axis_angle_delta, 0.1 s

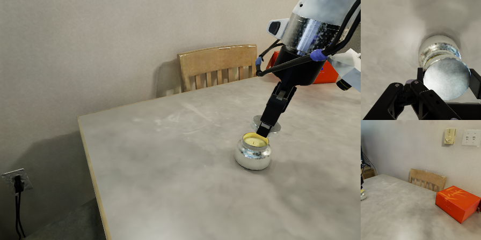R 522 273 104, 17 9 -98, -47 88 0, 62. Camera 262 627 353, 76 -41 -51, -48 -88 -1

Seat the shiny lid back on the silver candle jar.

position: 0.4 0.4 -2.5; rotation: 0.10 -0.98 -0.14 0.4; gripper: 2.2
